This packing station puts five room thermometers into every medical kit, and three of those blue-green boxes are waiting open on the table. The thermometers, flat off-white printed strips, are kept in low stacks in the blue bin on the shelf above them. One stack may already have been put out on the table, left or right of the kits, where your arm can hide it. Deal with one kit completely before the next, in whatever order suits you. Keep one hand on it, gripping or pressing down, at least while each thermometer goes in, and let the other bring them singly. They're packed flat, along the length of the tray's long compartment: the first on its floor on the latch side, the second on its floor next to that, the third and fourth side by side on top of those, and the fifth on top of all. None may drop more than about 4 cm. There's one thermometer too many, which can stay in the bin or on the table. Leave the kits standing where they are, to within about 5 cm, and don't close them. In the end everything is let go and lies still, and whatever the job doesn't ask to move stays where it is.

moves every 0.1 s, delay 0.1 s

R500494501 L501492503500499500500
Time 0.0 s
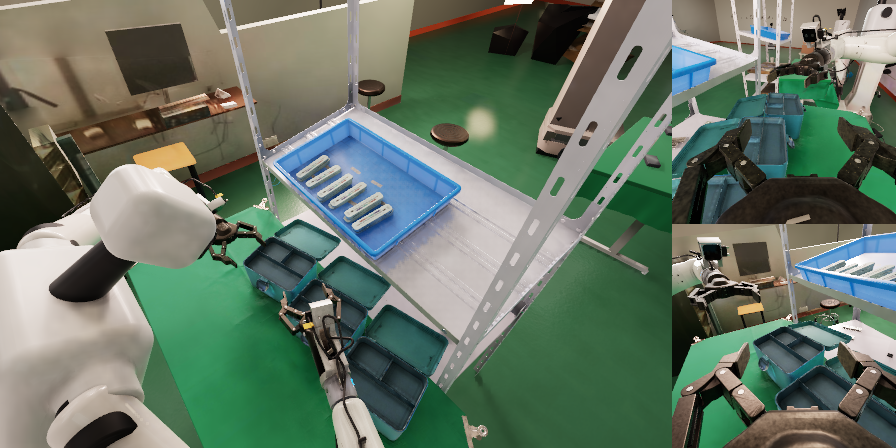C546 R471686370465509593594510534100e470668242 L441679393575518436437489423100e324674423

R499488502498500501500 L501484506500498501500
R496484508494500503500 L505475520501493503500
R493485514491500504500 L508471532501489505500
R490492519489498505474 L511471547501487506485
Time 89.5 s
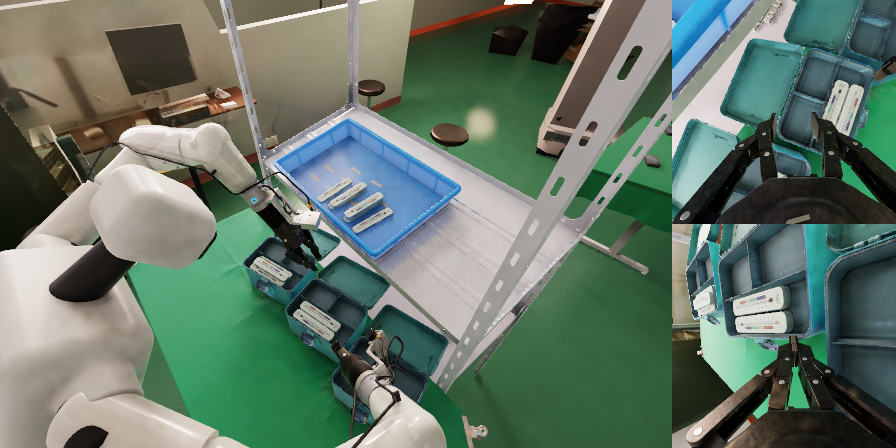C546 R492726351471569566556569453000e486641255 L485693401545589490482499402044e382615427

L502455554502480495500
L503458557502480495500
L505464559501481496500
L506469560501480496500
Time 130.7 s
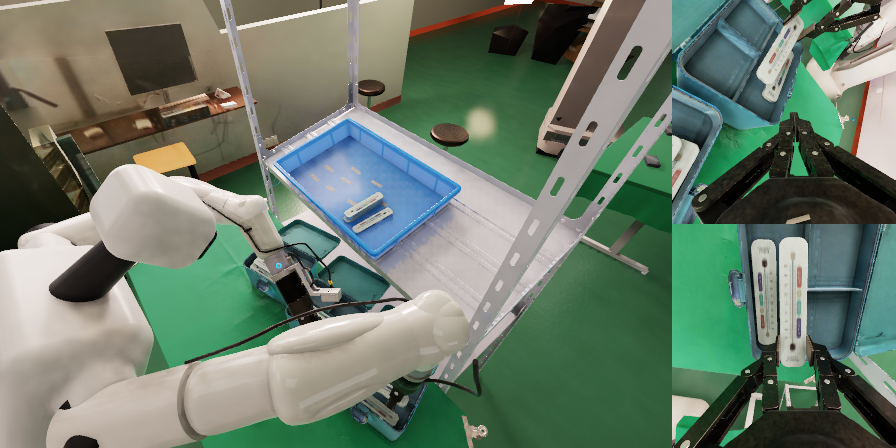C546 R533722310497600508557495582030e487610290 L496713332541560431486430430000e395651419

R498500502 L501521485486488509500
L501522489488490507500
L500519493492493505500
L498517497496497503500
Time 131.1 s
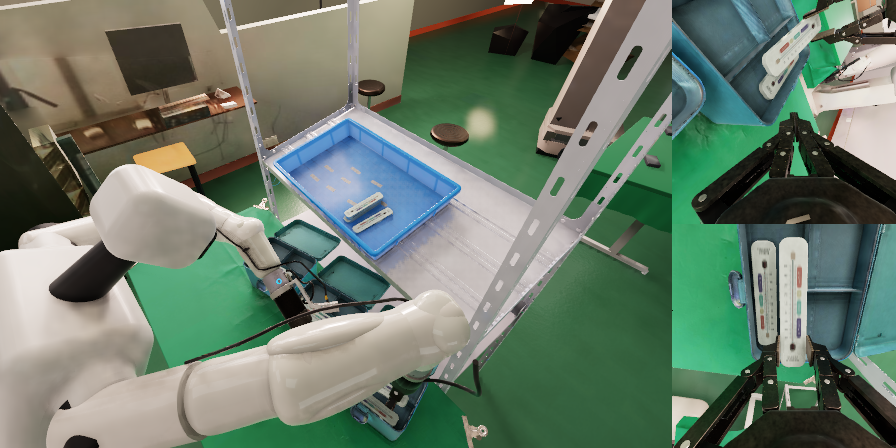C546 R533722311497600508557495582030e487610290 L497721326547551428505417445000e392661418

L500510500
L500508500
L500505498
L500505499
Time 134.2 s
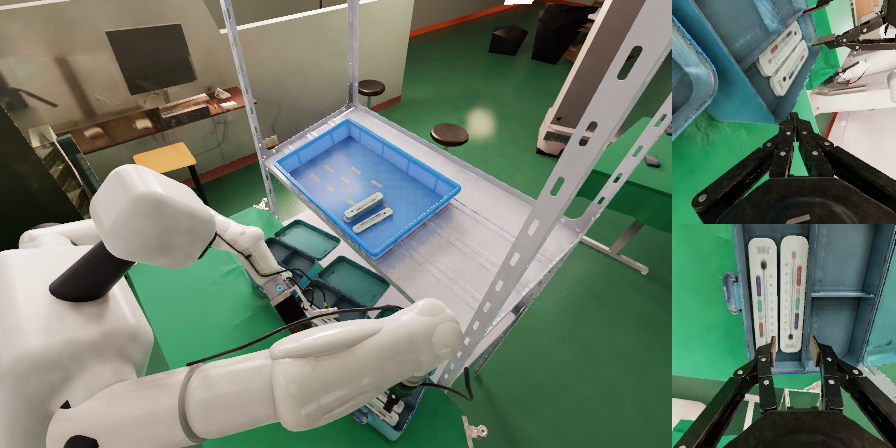C546 R532728311497600508556495582041e488612288 L497726325547549427507415447000e391666417

L498504502
L498504502
L498504502
R501494499 L498504502
R500489499 L498504502
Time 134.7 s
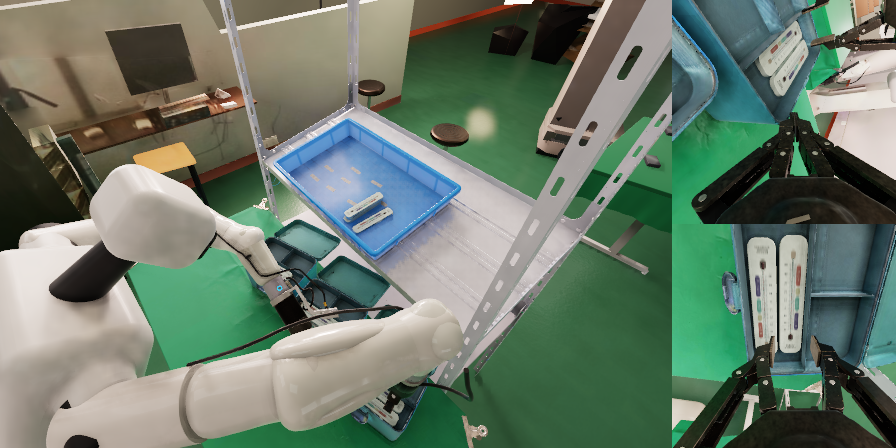C546 R532728311497600508557495582043e488612288 L497726325547549427507415447000e391666417

R501479500 L498504502
R501472500 L498504502
R496467503 L500496506502499500500
R489467507 L501489509
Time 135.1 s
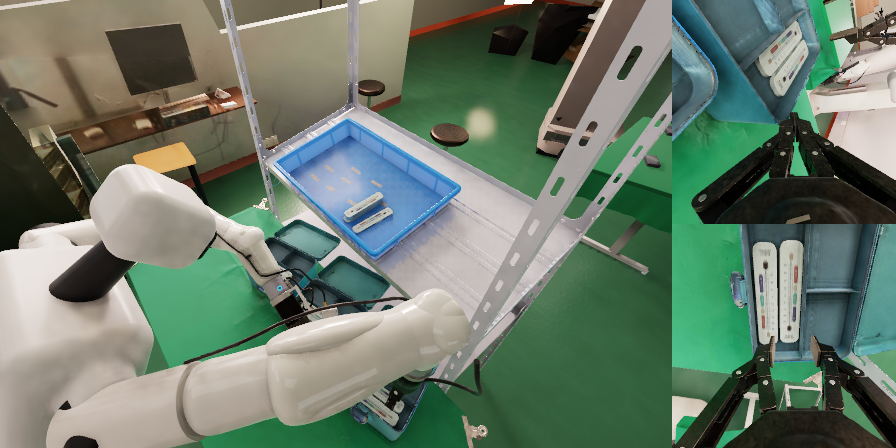C546 R532719311497600509557494582043e487609289 L497726326547550427508415447000e391665417

R487489506 L507475522506498499514
R488512505 L512461530508497499508
R492516500 L519448539512497497514
R499510498 L519448545514496499509
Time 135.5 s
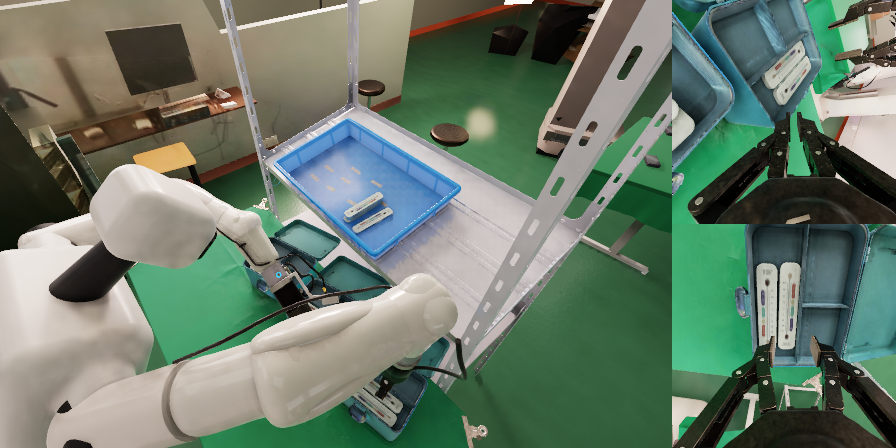C546 R527716314497600509557494582043e485602287 L498718335549557434512421440010e392651421

R502505497 L519447546515495498516
R501503496 L519447545515494498512
R500502497 L516450544515494497517
R500502497 L518451544515493496512
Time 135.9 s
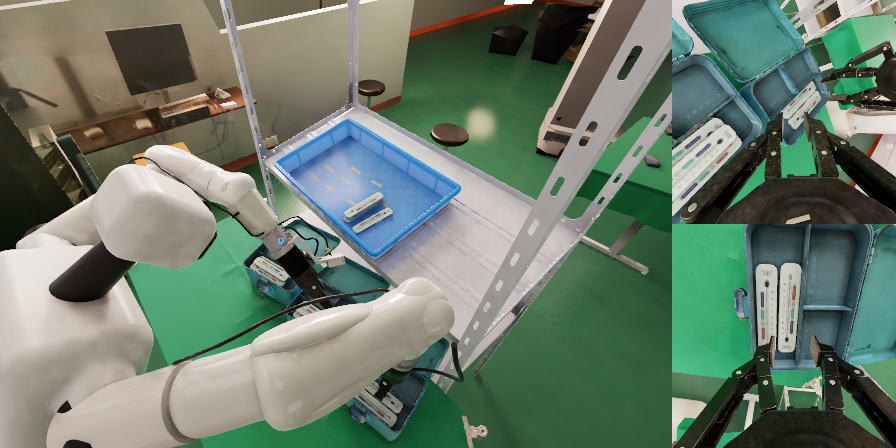C546 R527718315497600509557494582043e485602287 L504702353553568450518433428025e394628423

R500501498 L516454544516492496514
L516454543515492495509
L515455543515493495505e497465485
L514458545515492495500
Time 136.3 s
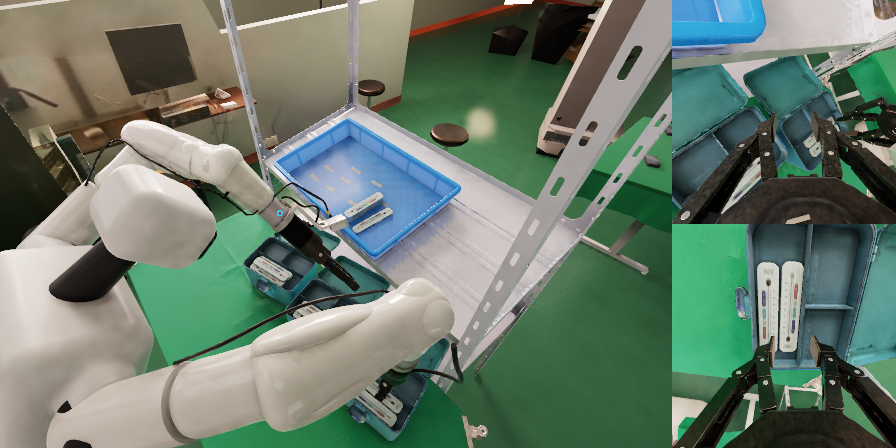C546 R527718314497600509557495582043e485602286 L510683377562575476527451417043e392606417

L514460545515493495500
L513462547515494497500
L511467550514493498500
L510473550514493498500
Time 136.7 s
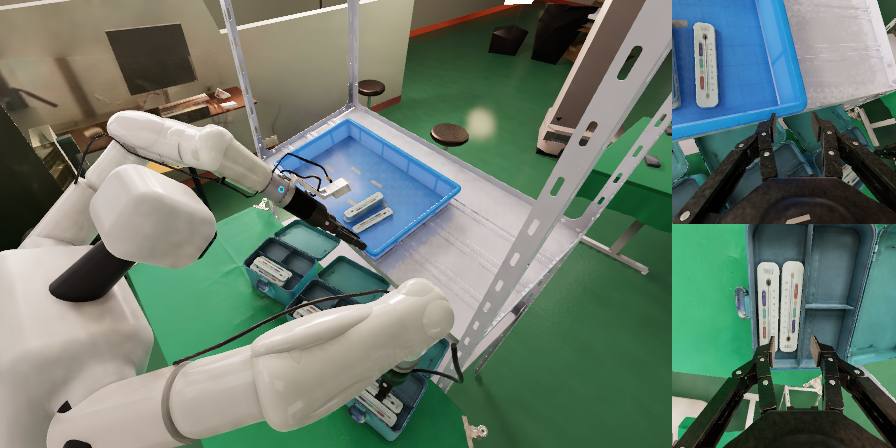C546 R527718314497600508557495582043e485602286 L515668399568574500536468412044e392599413

L505485554514493499500
L503489555513492500500
L498500554513492500500
L494509552513492500500
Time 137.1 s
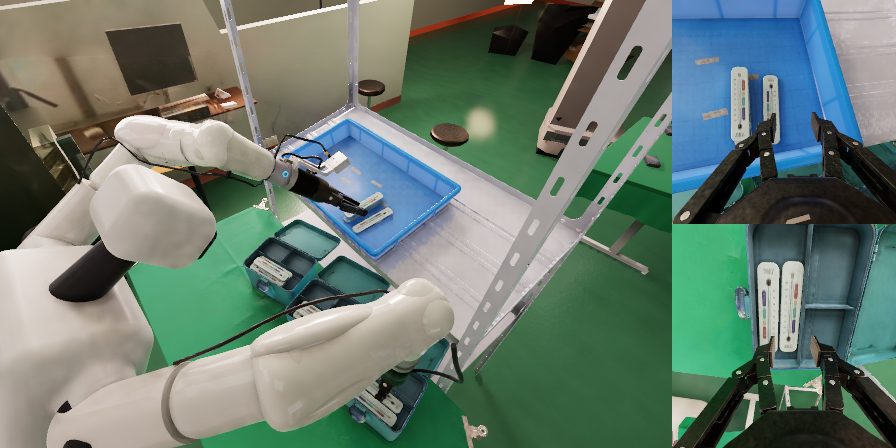C546 R527718314497600508557495582043e485602286 L516662425568569523546484412044e393602414

L492521539511495500500
L493525528509497499500
L497522513505499500500e504525509
L500516501e505524507
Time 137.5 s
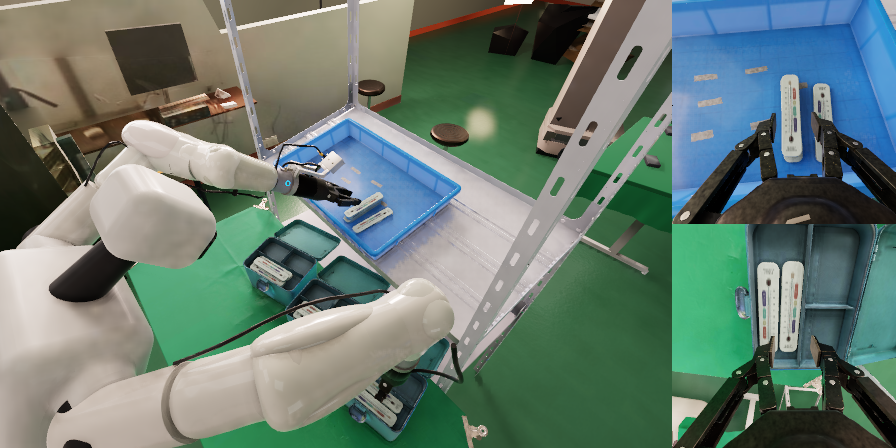C546 R527718314497600508557495582043e485602286 L513670442565564540554497416044e394608416

L502509495
L501504495
L503498493
L503498493
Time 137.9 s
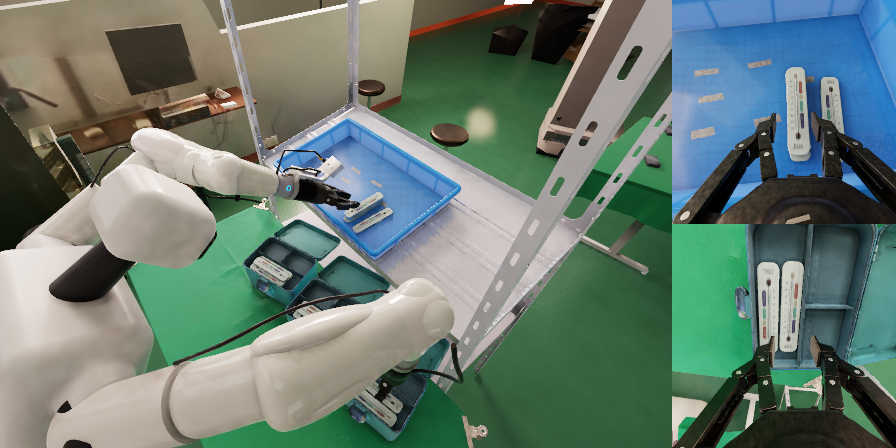C546 R527718314497600508557495582043e485602286 L512673444565564540554499416044e394613418

L503498493
L503498493
L503498494
L502498496
L502499497
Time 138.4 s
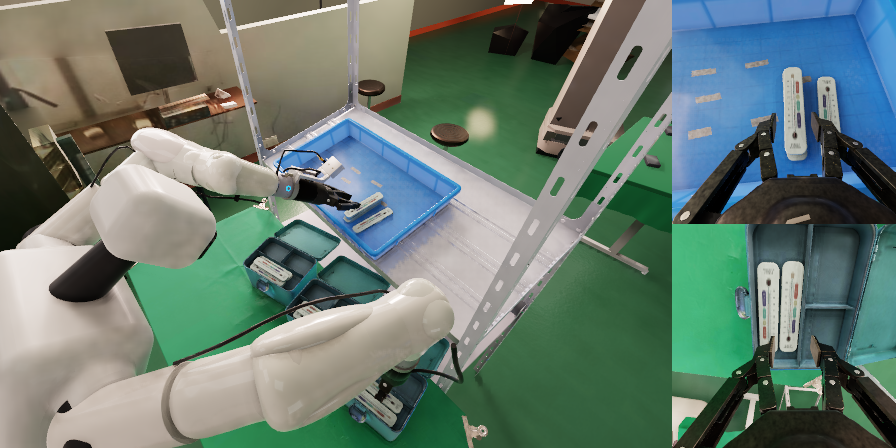C546 R527718314497600508557495582043e485602286 L513673442565564540553498415044e394613418

L501499498
hold
hold
hold
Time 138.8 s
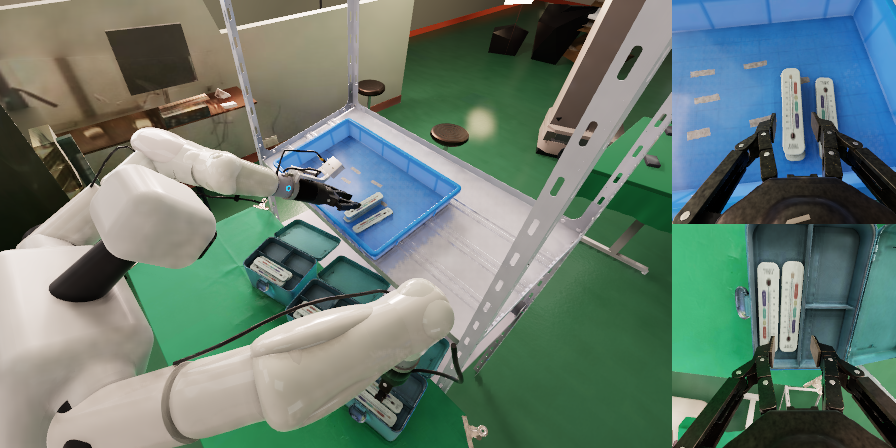C546 R527718314497600508557495582043e485602286 L513673442566564539553498415044e395613418

hold
L501503501
L503506502
L505510504
L505513506e506518501
L505514505e506521502
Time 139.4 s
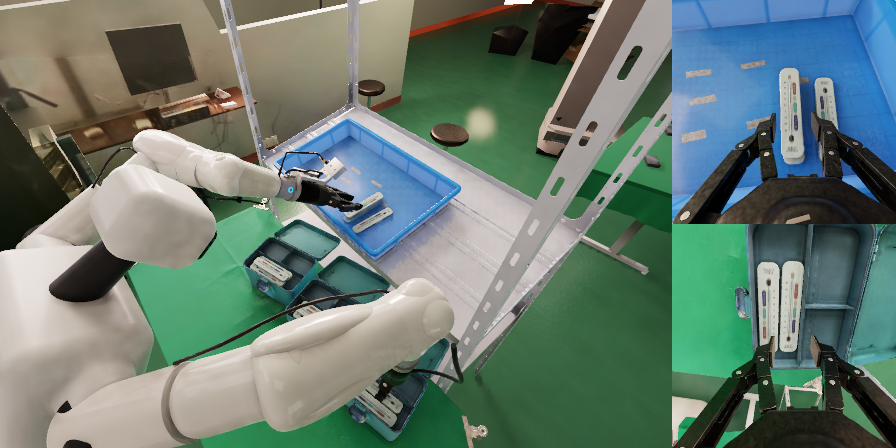C546 R527718314497600508557495582043e485602286 L515674442566564539553498415044e395615418

L503517505
L502513503
L502508502
L500505503
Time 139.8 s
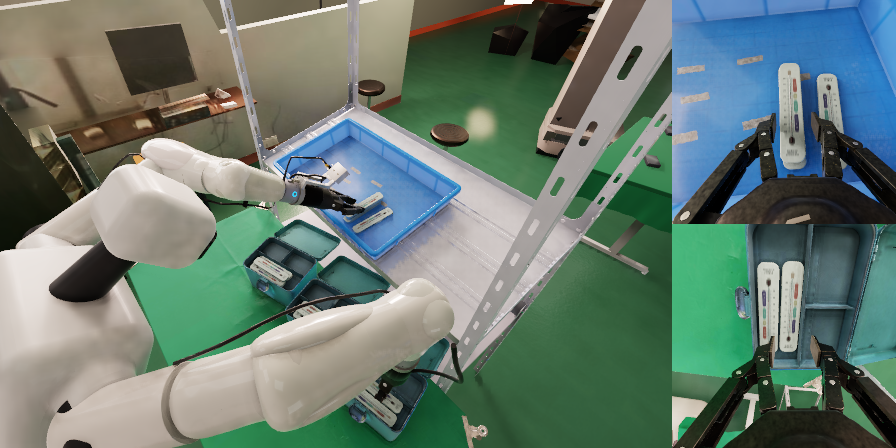C546 R527718314497600508557495582043e485602286 L516679443566564539553498415044e397620419

L499504503
L499502503e501508501
L499502503e501507501
L498503503500499500477
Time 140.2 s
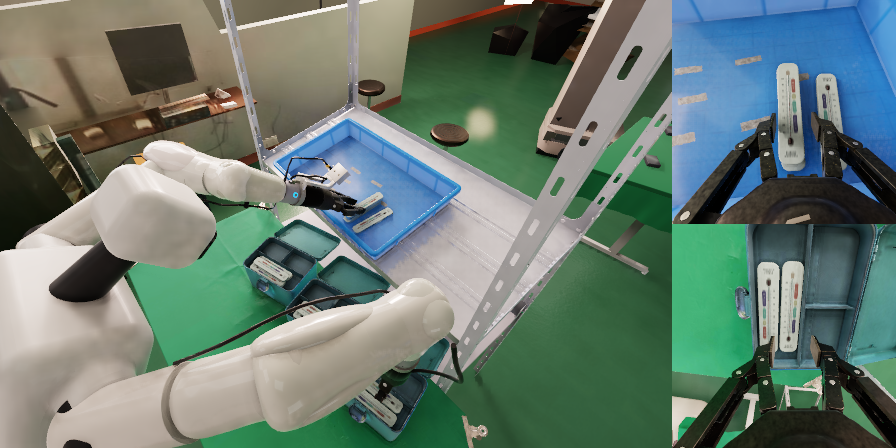C546 R527718314497600508557495582043e485602286 L517679443566564539552498415044e397622419

L498502503501499500477
L499500501501500500485
L499501501500500500491
L500501500500500500491
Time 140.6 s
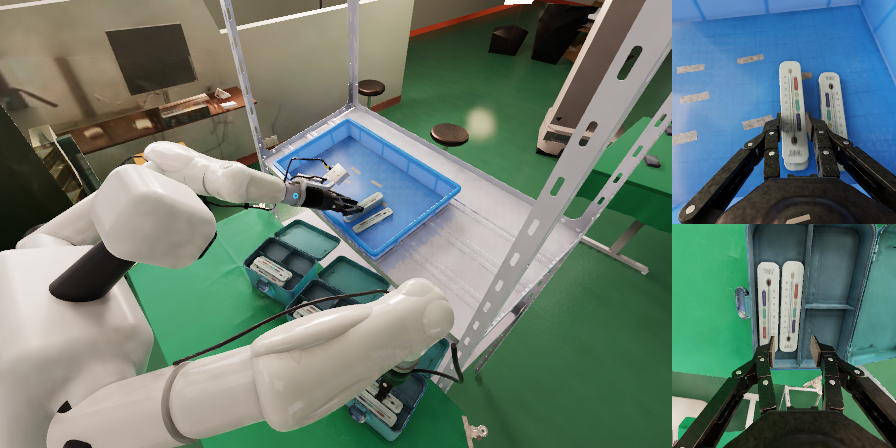C546 R527718314497600508557495582043e485602286 L516680444566564540553498415030e397622419

L500501500500500500491
R499494501 L499492498500501500490
R499489501 L497483496500502501490
R495480504500502500500 L494469489500508501490
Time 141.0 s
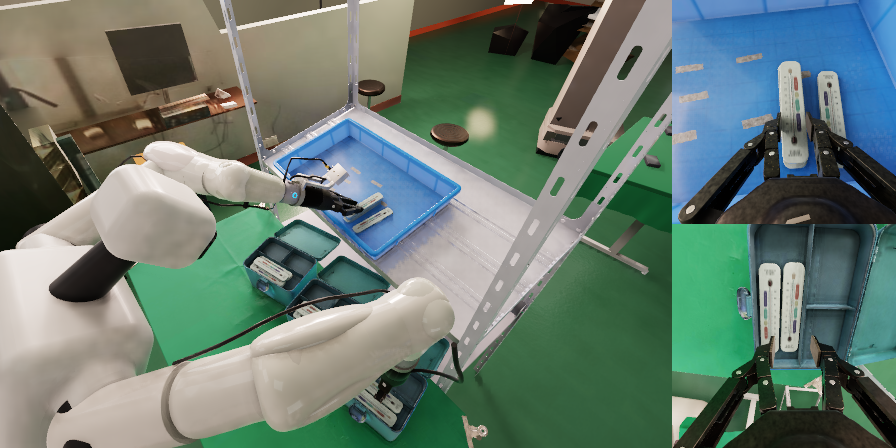C546 R526717314497600508557495582043e484601286 L516679443566565539552499414030e396621419

R489475508500504501500 L491460482499513502490
R483471512501505503500 L485462470498516503490
R479470514501506504500 L482467459497518504490
R476470515501506503500 L478480452497520505490
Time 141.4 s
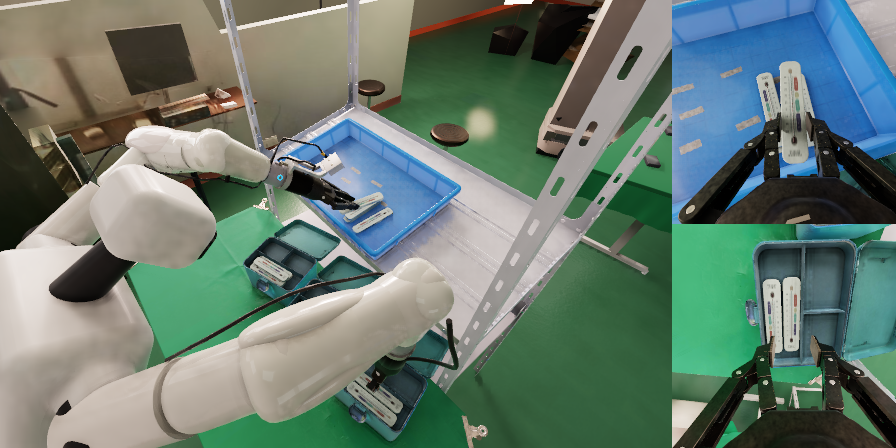C546 R521707316495599509563497578043e482596288 L511666431569569523531501405030e388613423

R474472517501506503500 L477487452497520505490
R471477517501506503500 L475499452497520505490
R468481517501506503500 L476505451496520504490
R467489518502506503500 L476516453496521504490
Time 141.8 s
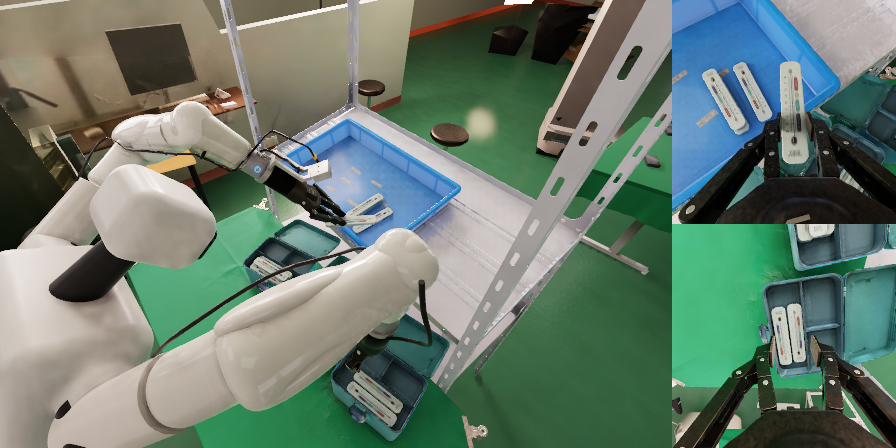C546 R509697323491599511571499570043e477589288 L502663410567574499500499400030e381610426

R467497519502506503500 L477522454496521504490
R473508514501504503500 L477530457496520503490
R482515510501503502500 L479534457496520502490
R491514505 L480540458497520502490
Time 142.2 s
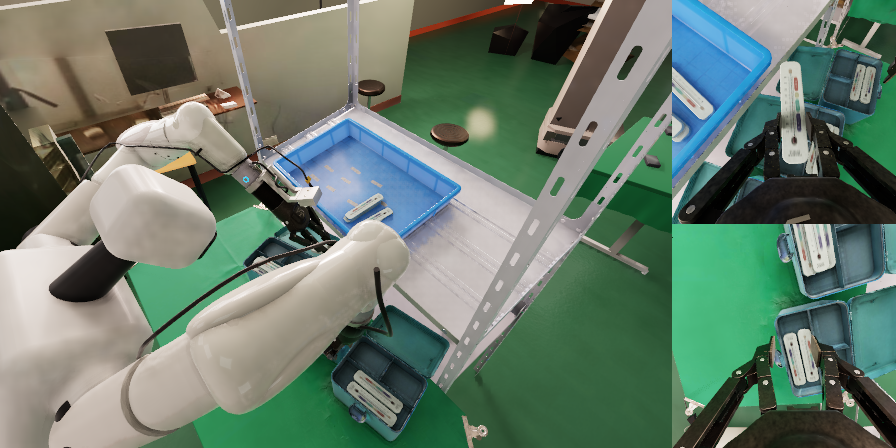C546 R497698329488598514577501564043e474584286 L493673390559577476467496406030e379618430

R496509503 L482541457497520501490
R499504502 L484543457497519500490
L486545456498518499490
L491546453499517499490
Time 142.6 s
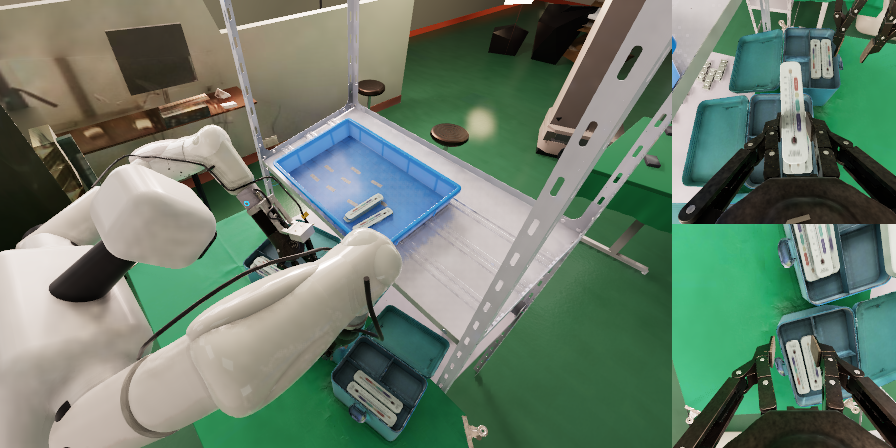C546 R495701330487598514578501563043e474584286 L486690373549576458441494420030e381632431

L494546450500517499490
L502538454501514499490
L508530459501511499490
Re503504497 L510516470500507499490
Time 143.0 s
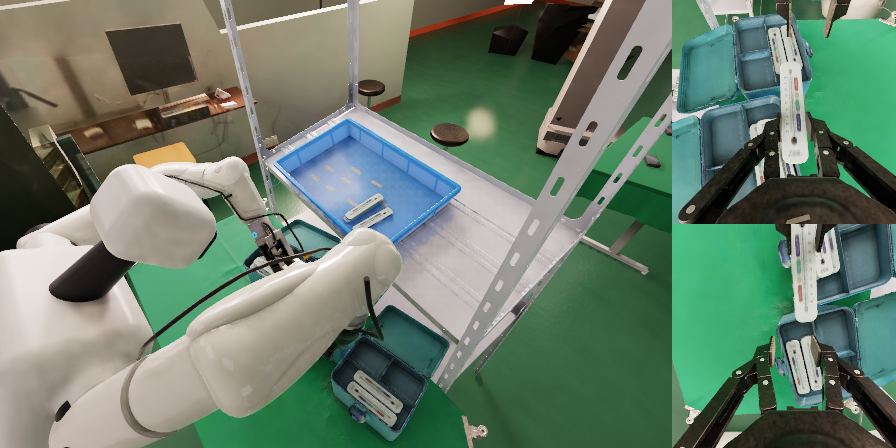C546 R495701330487598514578501563043e474584286 L484707356541576449424497435030e387644427

Re504504497 L508509480500504500490
L506503491
L502501496
hold
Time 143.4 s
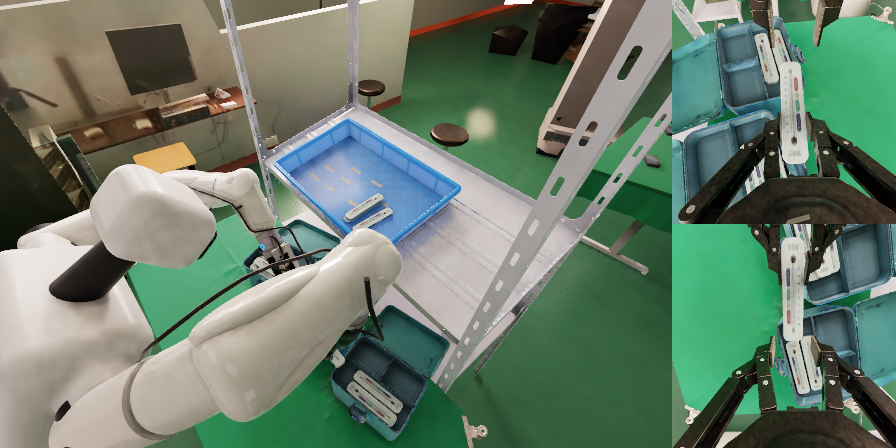C546 R495701330487598514578501563043e475585285 L487710349538576447421497439030e393646423

hold
hold
hold
hold
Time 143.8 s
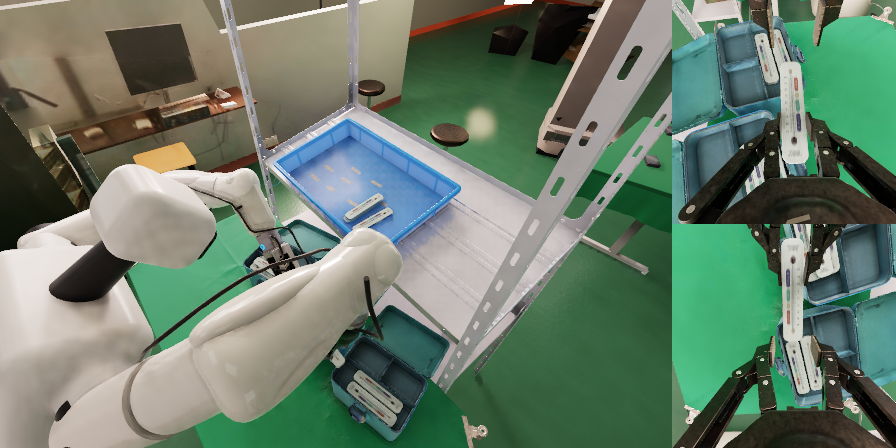C546 R495701331487598514578501563043e475585285 L487710349538576447421498439030e393646423

hold
R500504501
R499508502
R498513503
R498517504
